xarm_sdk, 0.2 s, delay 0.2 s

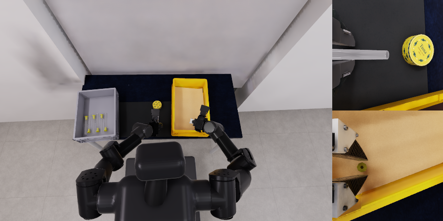R 493 -289 39, 36 -12 -93, -32 -95 0, 35. L 500 27 16, 50 -3 -86, -7 -100 -1, 25. Camera 21 -29 1385, 39 -1 -92, -1 -100 1
right.set_servo_cartesian([492.5, -289.3, 38.8, -179.9, -22.1, -18.8])
right.set_gripper_position(360)
left.set_servo_cartesian([499.6, 27.4, 15.8, -179.4, -30.2, -4.2])
left.set_gripper_position(259)

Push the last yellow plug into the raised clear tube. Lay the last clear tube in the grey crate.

right.set_servo_cartesian([491.9, -288.1, 38.1, -179.7, -22.1, -18.8])
right.set_gripper_position(281)
left.set_servo_cartesian([497.2, 25.9, 14.6, -179.6, -30.0, -4.2])
